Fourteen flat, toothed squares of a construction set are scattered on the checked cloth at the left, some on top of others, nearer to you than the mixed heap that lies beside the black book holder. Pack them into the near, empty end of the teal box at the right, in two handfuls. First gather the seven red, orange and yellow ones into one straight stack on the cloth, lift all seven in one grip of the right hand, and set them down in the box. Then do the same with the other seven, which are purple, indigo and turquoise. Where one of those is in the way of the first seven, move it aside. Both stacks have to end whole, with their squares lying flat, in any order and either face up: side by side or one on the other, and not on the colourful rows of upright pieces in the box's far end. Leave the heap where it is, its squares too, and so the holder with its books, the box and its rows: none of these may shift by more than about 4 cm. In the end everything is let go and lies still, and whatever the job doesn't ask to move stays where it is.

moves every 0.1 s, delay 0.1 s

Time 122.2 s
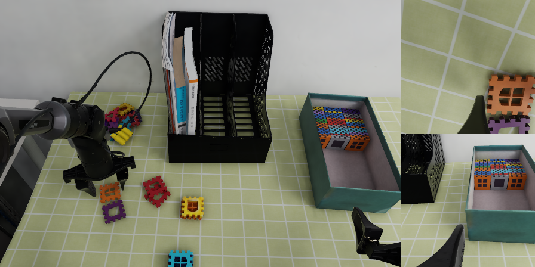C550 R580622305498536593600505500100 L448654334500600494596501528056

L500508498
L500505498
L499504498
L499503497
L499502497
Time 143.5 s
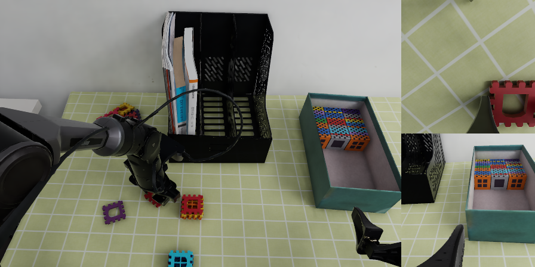C550 R580622305498536593600505500100 L476655332504600503579499439047

L506457497500484500490
L514459494500477501490
L521464490500476501490
L527471487500476501490
L529477486501476501490
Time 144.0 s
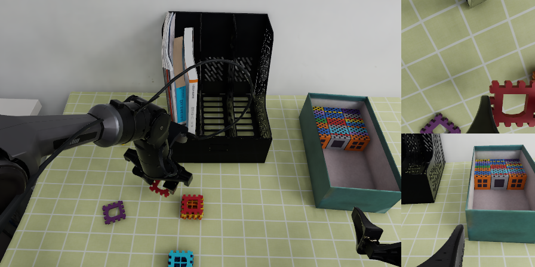C550 R580622305498536593600505500100 L481643331503600504590499457046

L521485490501483502490
L519490491501485502490
L518494492501487502490
L517497492500486502490
L514498493500489502490
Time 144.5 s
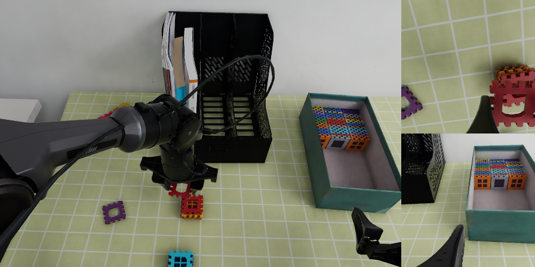C550 R580622305498536593600505500100 L491637326501600505598500481046

L510501495500491502490
L508502497501492501490
L506503497501493501490
L506502498501494501490
L504504500501497502490
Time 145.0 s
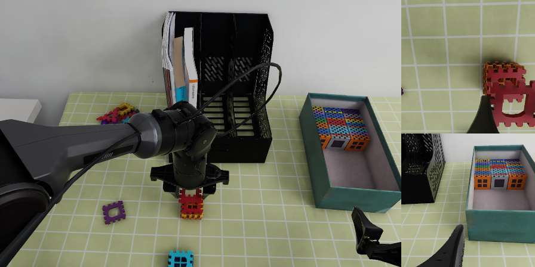C550 R580622305498536593600505500100 L496639324500600504600500495046

L502505501
L501505502
L501502503
L501500502
hold
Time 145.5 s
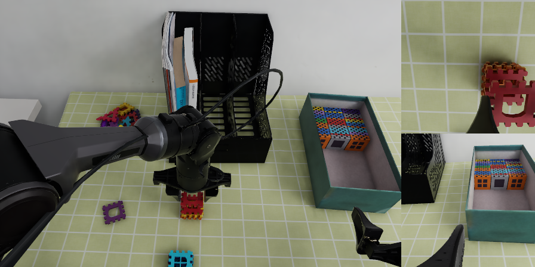C550 R580622305498536593600505500100 L497641323499600504600502498046

hold
L499508501502500498490
L497517500501500495490
R493491501494497504463 L497519500501500495490
R486482503488495507463 L499516501501500497490
R479474507484493509477 L501509502
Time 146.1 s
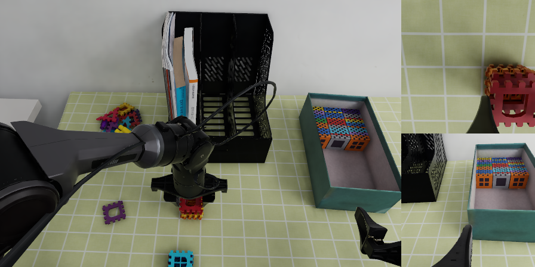C550 R579620305496539592600506502076 L496646323502600505600499498046

R476472509481493510500 L501506501
R473476512480494510500 L500502501500500499514
R472480514480494509500
R469484517479495507500 L500490500500499500506
R467486519479496505500 L499479500
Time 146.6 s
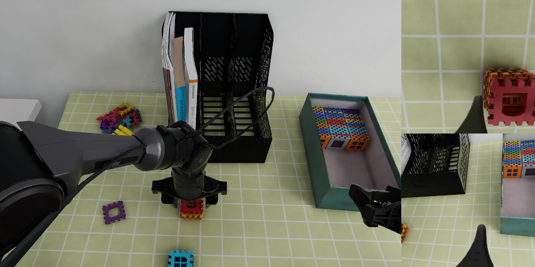C550 R569609310480560578597521509063 L497648323503600506600497498058

R478492514485498503500 L499479500
R477496514486498501500 L489479500499497500500
R472498515485498501500 L479481500498494500500
R471498515485498501500 L476484499498494500500
R470500515485499500500 L471488497497493501500
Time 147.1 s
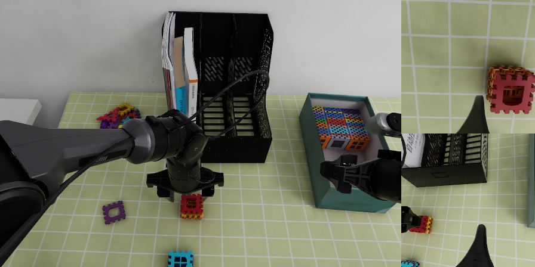C550 R557605316474574561596528508063 L494642324503600506600497502057

R467504515485498498500 L468491496497493501500
R469505513486498499500 L470493496497493501500
R468508512487499498500 L470494496497493501500
R465511511486499497500 L470495496497493501500
R464511510486499497500 L470495496497494501500
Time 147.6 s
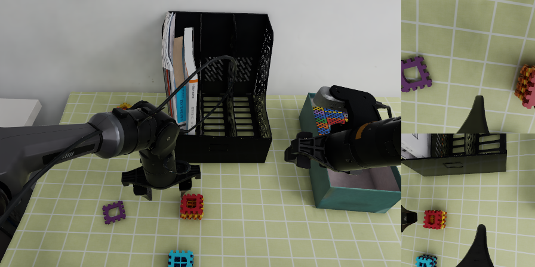C550 R544606323474586545596527505063 L482639324502600503599498512057

R464514508487499496500 L469495496497494501500
R464517506487500495500 L468496496497493500500
R465518504488500496500 L469496496497493500500
R466520502488500495500 L469497496497493500500
R466521501489500494500 L468497495497493501500
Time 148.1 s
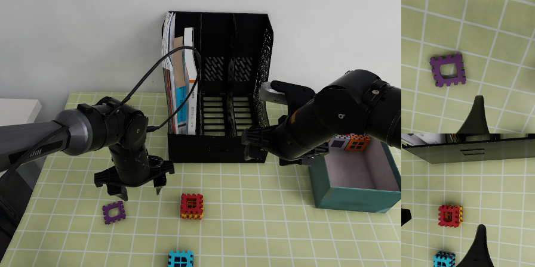C550 R528612327477593529597523502063 L470638324501600501598499522057

R468520499490500494500 L470497495497494501500
R469522497490500494500 L470498495497494501500
R470525495491500494500 L470499496497494501500
R470525494491500493500 L470499495497494500500
R470527492491501493500 L473500495497494500500
